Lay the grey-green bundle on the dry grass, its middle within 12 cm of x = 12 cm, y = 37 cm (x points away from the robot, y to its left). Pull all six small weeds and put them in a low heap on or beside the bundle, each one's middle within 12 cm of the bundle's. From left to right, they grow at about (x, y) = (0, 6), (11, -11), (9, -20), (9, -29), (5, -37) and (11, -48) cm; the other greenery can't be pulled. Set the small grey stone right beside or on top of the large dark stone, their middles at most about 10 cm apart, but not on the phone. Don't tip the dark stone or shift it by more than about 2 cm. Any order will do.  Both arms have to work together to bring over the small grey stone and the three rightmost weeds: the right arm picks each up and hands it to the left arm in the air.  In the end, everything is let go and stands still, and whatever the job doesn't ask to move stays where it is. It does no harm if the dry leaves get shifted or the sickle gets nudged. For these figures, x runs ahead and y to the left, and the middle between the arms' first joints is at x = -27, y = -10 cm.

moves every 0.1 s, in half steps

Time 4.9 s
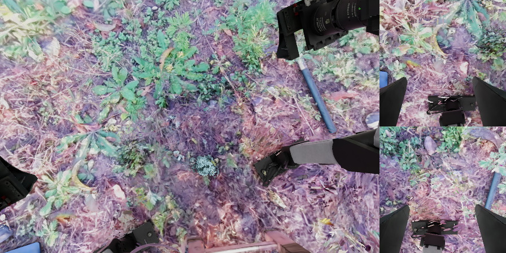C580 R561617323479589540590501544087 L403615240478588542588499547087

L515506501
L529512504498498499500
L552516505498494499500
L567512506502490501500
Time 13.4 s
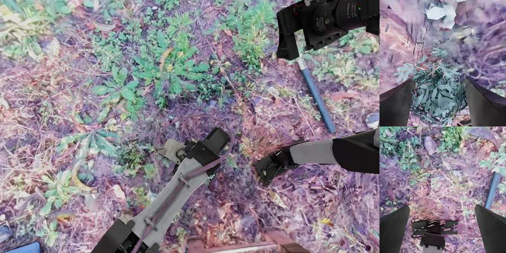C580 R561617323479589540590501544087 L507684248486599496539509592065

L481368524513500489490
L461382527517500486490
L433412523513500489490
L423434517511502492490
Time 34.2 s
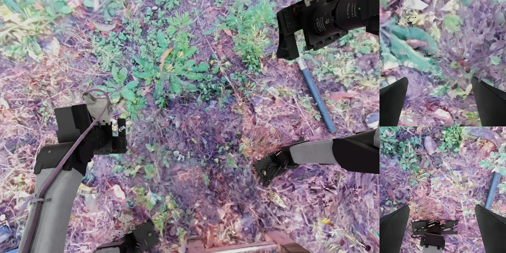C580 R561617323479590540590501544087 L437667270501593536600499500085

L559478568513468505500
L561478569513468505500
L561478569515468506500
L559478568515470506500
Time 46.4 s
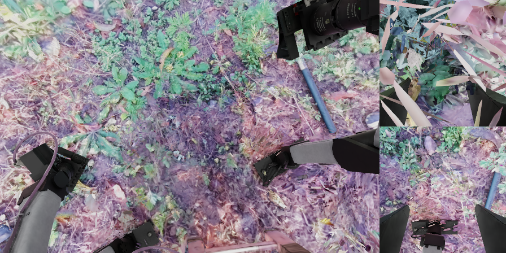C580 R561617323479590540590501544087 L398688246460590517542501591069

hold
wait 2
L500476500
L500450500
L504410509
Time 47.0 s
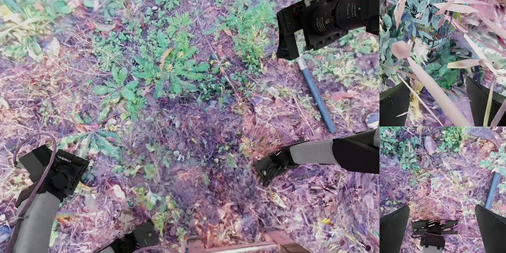C580 R561617323479590540590501544087 L400685243462592514542504591069

L504376531509500505500
L518388551512502507500
L538416561511506506500
L555450559507516504500
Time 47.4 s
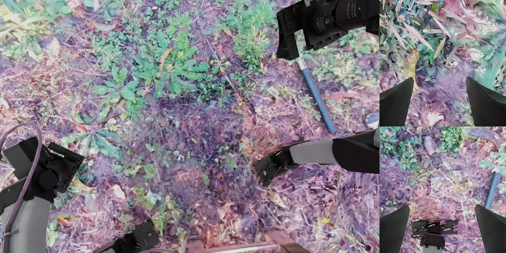C580 R561617323479590540590501544087 L405670249462591518546501589069

L560466557507524504500
L563470556507532504500
L565470557507536504500
L565472560507540504500
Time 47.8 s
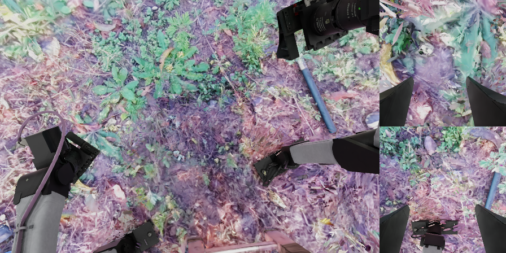C580 R561617323479590540590501544087 L414668255465590525559501581069

L569476562508544502500
L572478564508548502500
L574482565508550502500
L575486563506554501500
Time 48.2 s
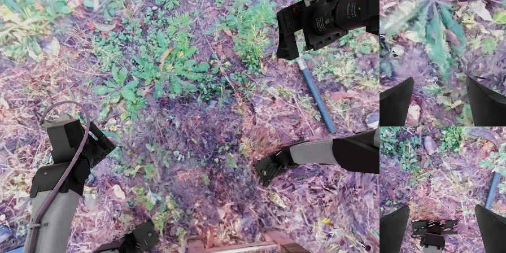C580 R561617323479590540590501544087 L427665264472588538578498562069

L576492561504554500500
L576496561502556501500
L577498560502556501500
L577496560502558501500
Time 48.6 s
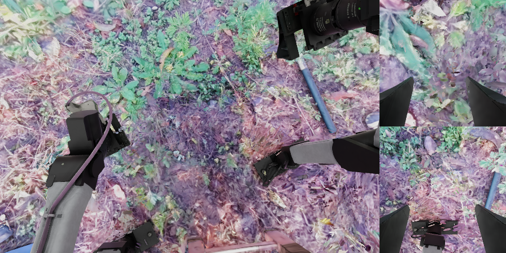C580 R561617323479590540590501544087 L439665272483587546592497538069

L578496558504558502500
L580496559504558500500
L580498559504558500500
L581498560503558499500
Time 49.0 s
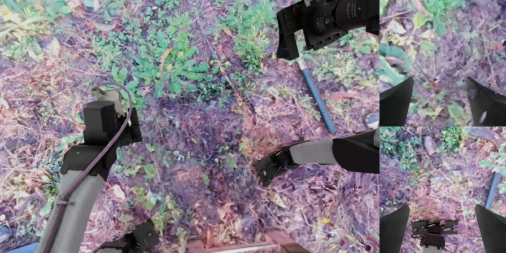C580 R561617323479590540590501544087 L450664280496586551599498511069

L584498559502560501500
L587498558504558502500
L590498557504558500500
L590500557504556500500
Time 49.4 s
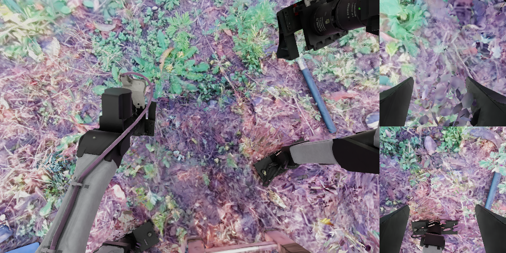C580 R561617323479590540590501544087 L462664288510585552599498483069

L589500559503556499500
L590502557503554499500
L590506553503552499500
L591512551502550501500
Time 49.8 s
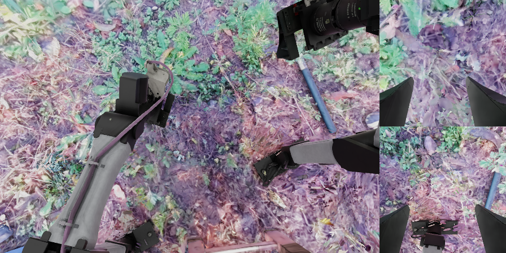C580 R561617323479590540590501544087 L474663297523583550591500459069

L591518551500548500500
L587528549500540500500
L584538547501534498500
L573554542498522499500
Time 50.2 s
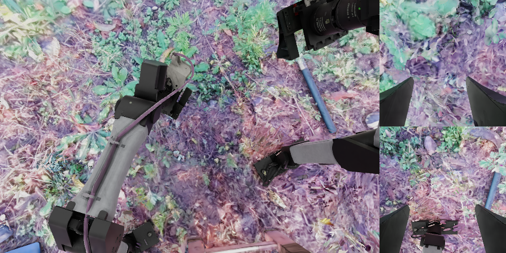C580 R561617323479590540590501544087 L484665304530583547583501445069

L567566540496514498500
L550574534496508498500
L539572525498506499500
L529564518
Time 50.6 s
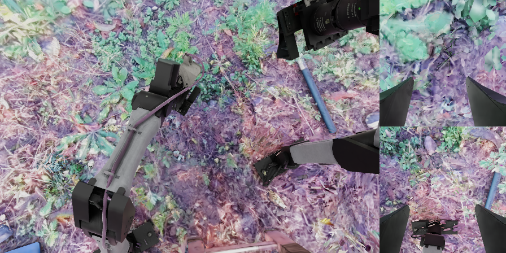C580 R561617323479590540590501544087 L491676309533583546580501440069

L522546510
L519550503494502499500
L519552503494502499500
L520556501494502499500
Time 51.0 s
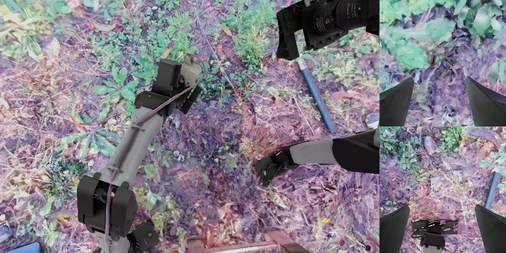C580 R561617323479590540590501544087 L492678312533582547580502440069

L518556496493502501500
L517554493491502500500
L516556491490502501500
L515560492490502501500
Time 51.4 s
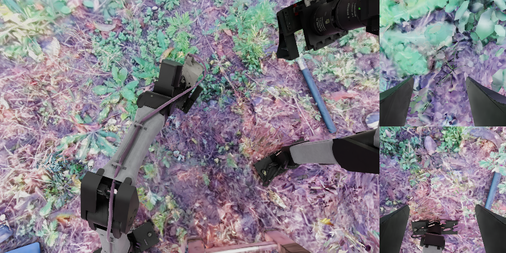C580 R561617323479590540590501544087 L493681313534581548580502440069

L515560492490502501500
L514552491491502500500
L512546491491502500500
L513540489491502500500
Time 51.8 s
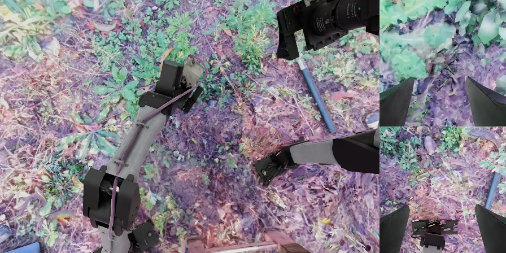C580 R561617323479590540590501544087 L493683313534581547580502440069

L511542488490502501500
L511542488490502501500
L511542488490502501500
L510534490493500501500
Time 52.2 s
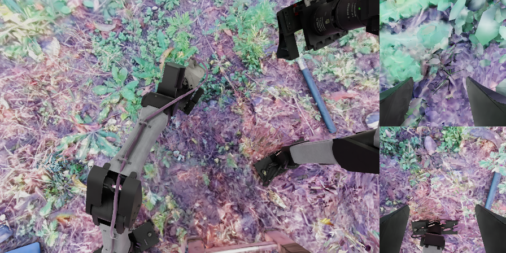C580 R561617323479590540590501544087 L494686312534582546579501439069

L505518496
hold
hold
hold
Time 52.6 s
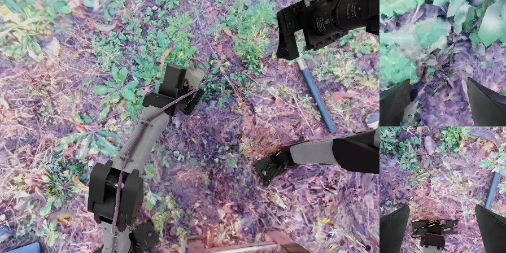C580 R561617323479590540590501544087 L494688311533583544580500440069

hold
hold
hold
hold
R500500500500500500478 L500498500500500500460
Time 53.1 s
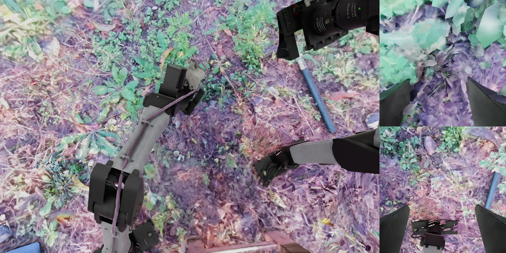C580 R561617323479590540590501544083 L495688311534583544580499440061

R500500500500500500478 L500498500500500500460
R500500500500500500488 L497498501500500500460
L493498505502500501460
L494498503502500501460
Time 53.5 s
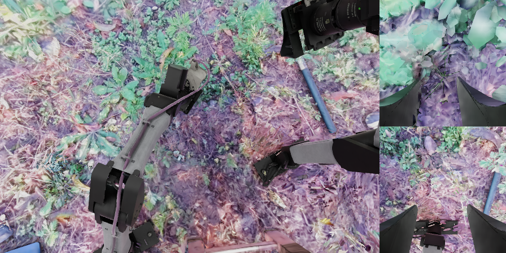C580 R561617323479590540590501544066 L496688311534583543579499439045

L495498504500500500460
L494488503
L496476503
L498446504
L498416504
L498400508
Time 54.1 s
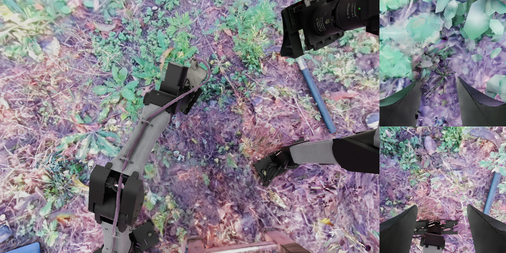C580 R561617323479590540590501544066 L495686309533586539579498439045

L484388512511500497490
L472374510514500496490
L471384507515500497490
L451390510519494494490
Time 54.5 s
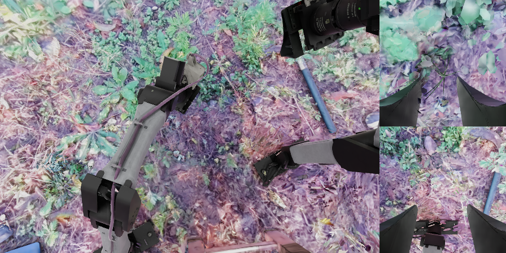C580 R561617323479590540590501544066 L492676308532587539580497440045

L436404502516490495490
L419424486511484497490
L412442478506478497490
L412458473505474498490
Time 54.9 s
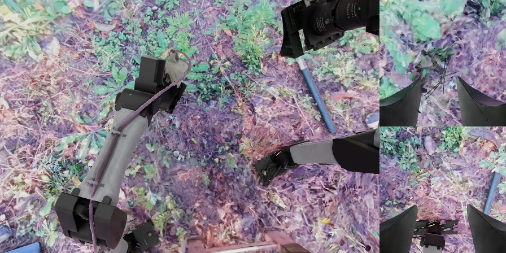C580 R561617323479590540590501544066 L483669306530585543584498446045

L412462473505472498490
L410462472505468498490
L409462474505468498490
L409464474505466498490
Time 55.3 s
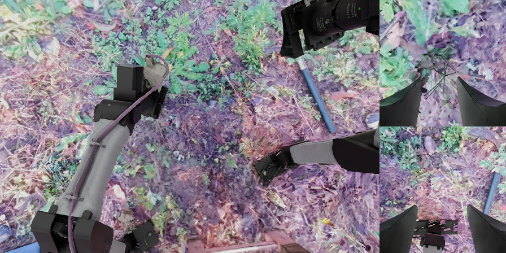C580 R561617323479590540590501544066 L468668301522585547592497461045

L409466474504464500490
L410468472504462500490
L410470472504462500490
L409470471504460500490
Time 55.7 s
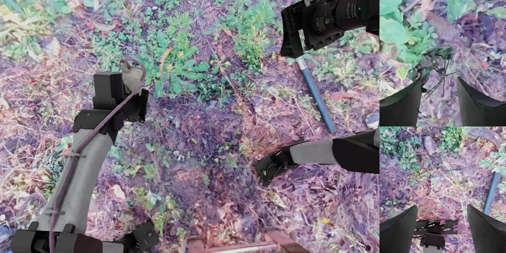C580 R561617323479590540590501544066 L455668296514586549598497478045

L407470470504458500490
L409470471504458500490
L410472470504458500490
L410474470504456500490
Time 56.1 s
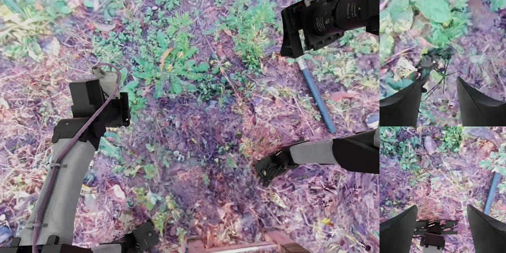C580 R561617323479590540590501544066 L441667292504587549600496499044

L408474469504456502490
L410474470504456502490
L411474468504456502490
L411476463502454501490
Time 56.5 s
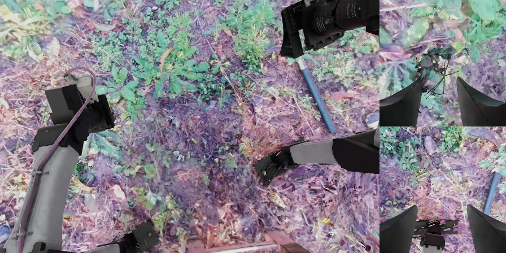C580 R561617323479590540590501544066 L427667288493587549598496521044

L410478461502454501490
L409478458501454503490
L412478457499456502490
R494514499 L412478457499456502490
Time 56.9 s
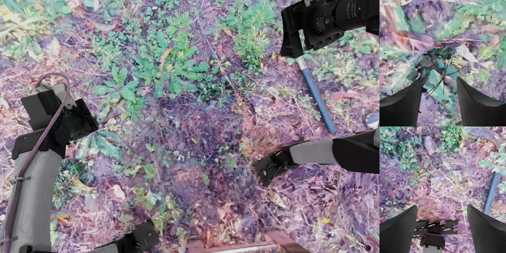C580 R561617323479589540590501544066 L414667283483588543590497543044

R488526496 L410476461501456503490
R478548490496500498500 L410474465503456504490
R471558482496500498500 L411472468503458504490
R470564479495502497500 L409472471503458504490
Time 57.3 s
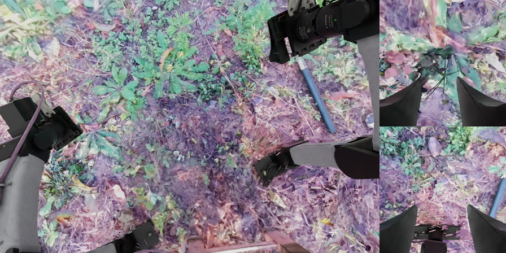C580 R556626323478590537588502547066 L401667276474589537579498561044

R473568479494504494500 L405472474503458506490
R474568481494506494500 L405478474502460505490
R474570481494506494500 L405486469498462504490
R474568481496506495500 L405488469498464504490
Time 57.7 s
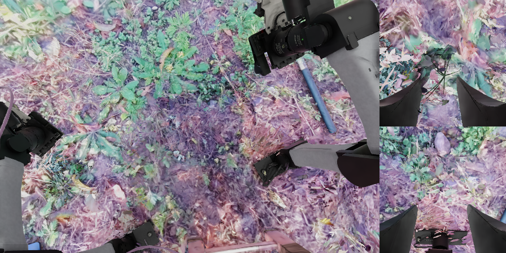C580 R551637321480592534588502548066 L389665272467589532567498574044

R474566481496506495500 L407488470498464504490
R475566482496506495500 L409486471498466504490
R475568484494506494500 L407486470498468504490
R476572485494506494500 L406490468500470504490
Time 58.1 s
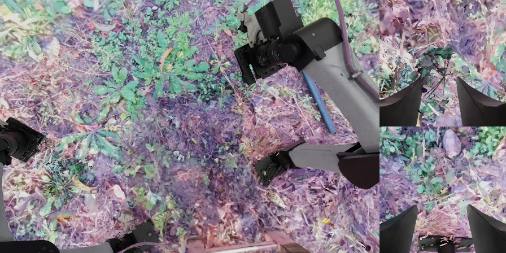C580 R546649319482593531588501548066 L376666268463590524553499585044

R477576488494504494500 L407494466500470504490
R481582490494504494500 L410502465498470504490
R481586492494504494500 L414510465499472502490
R485588494495506493500 L427528467499480502490
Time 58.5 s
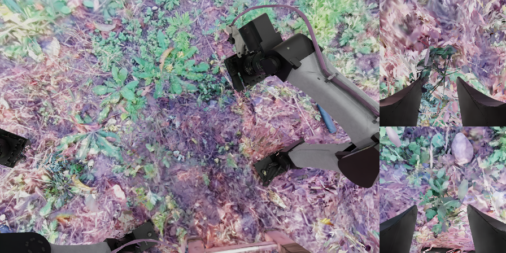C580 R540662318482594530588502548066 L361669262460590517539500592044

R489590494495506493500 L436542470498488504490
R495586497495506493500 L459550480498494504490
R501576498495504493500 L484558480
R503564499496504495500 L501560478495500497490
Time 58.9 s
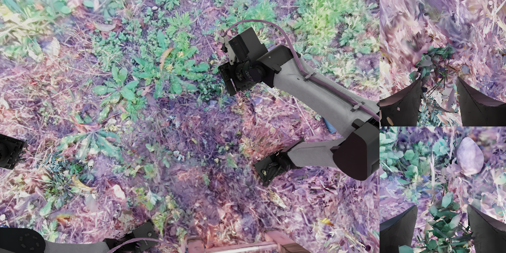C580 R538674319483594529588501547066 L355676262457588518535498594044

R505544496496502495500 L502544479493500496490
R505538496496502495500 L501536480495500497490
R504536497 L497532485
R505538496 L500534484
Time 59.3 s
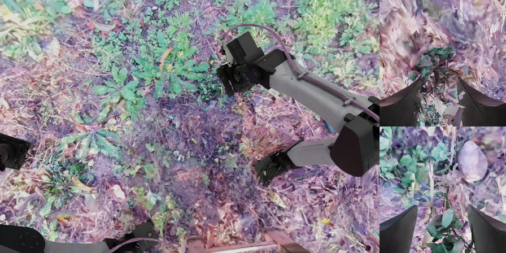C580 R538678320483594529588501547066 L356681261457588518535499594044

R507536495496502495500 L501534482495500497490
R506534497497502496500 L501532482495500497490
R506532497 L501530482494500499490
R507532495496502495500 L501528485
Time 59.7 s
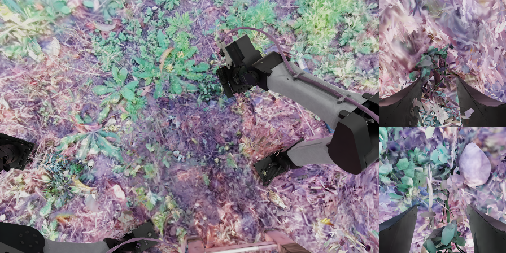C580 R537682320483594530588501547066 L356684261457588517535499594044

R507532495496502495500 L501528485494502499490
R506526494496502495500 L501522485495500497490
R507520495496502495500 L502518483495500497490
R507514495 L501514485495500497490
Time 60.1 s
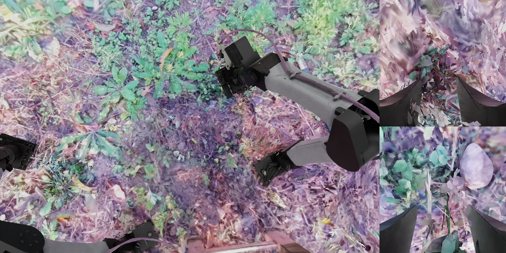C580 R537683320483594529588501547066 L356685261457589517535499594044

R507514495 L500514484495500497490
R506514494 L500512484
R506512497 L500512484
R506512497 L499512486
R504508497 L499510488
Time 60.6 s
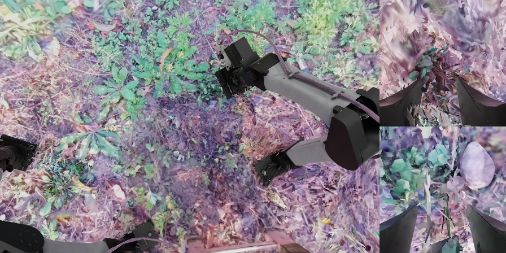C580 R538684319484595528588501547066 L356686260457589517535499594044

R504506497 L500506491
R504506497 L500500496
R503504499
hold
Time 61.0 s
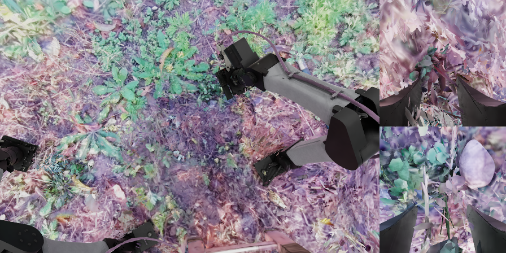C580 R538685319485595528589501546066 L356687259458589516535500594044

hold
hold
hold
R500500500500500500460 L500498500499500502537
R500500500500500500460 L499496502499500502537
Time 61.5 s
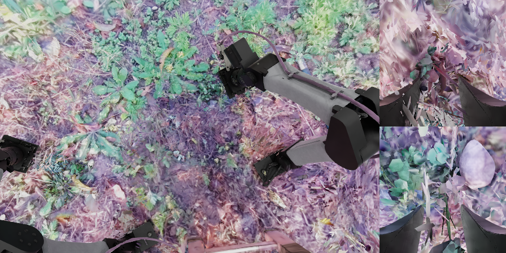C580 R538685319485595528589501546049 L356687259458590515535500594049

R500500500500500500460 L500498500499500502530
R507500504502500496466
R507500504502500496466 L499498502
R507500504502500496466 L500498504
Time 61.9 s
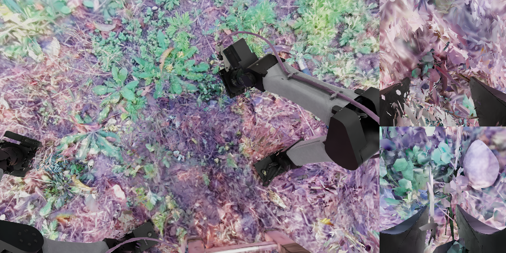C580 R537685319484595527589502546035 L356687258458590515535501594079

R505500503 L500498504
R505494503 L500472504
R505488503 L500448504
R505468503 L506406510
R504446505 L503364524510502510500
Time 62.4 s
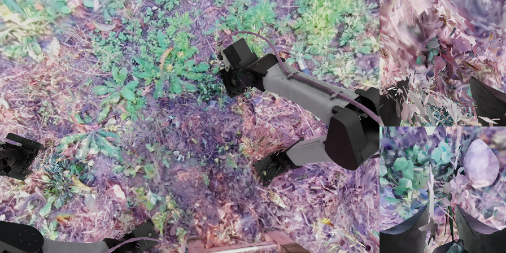C580 R537684318485595526589502546034 L360685255464593509535505594079

R497418505 L520360531517504514500
R490398506508500502468 L536370540521510516500
R456396510514498512468 L554402538525522513500
R438404505514498517468 L567432531526532507500
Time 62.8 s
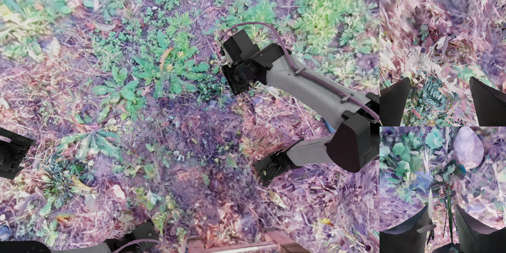C580 R539675317491597525589496546034 L365669259458589519541500591079

R426426490506498523490 L571456524526542503500
R425438483497500530490 L574462526526550503500
R422446476491500538490 L576464527526554503500
R416448471485498544490 L580462529529556502500
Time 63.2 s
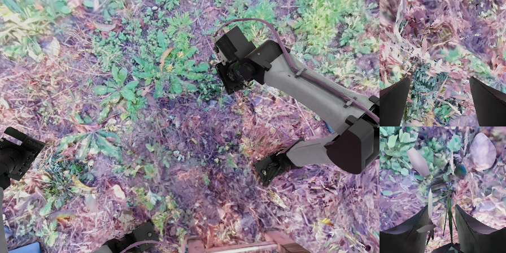C580 R532670316485596524589502546033 L374666260462585536559492580079

R410450465482496547490 L579464531530556503500
R406448463480494550490 L581466530530558503500
R403448461480492550490 L582466528529558502500
R403448461477492551490 L582466528529558502500
